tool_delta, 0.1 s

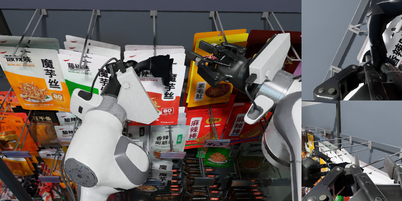R 119 427 528, -77 -1 64, 64 0 77, 45. L -44 519 569, 22 10 97, 43 88 -19, 10. Camera 1326, 1 76 65, 100 -2 0

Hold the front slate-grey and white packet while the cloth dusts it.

R500500501500500500499 L494515495502498483490
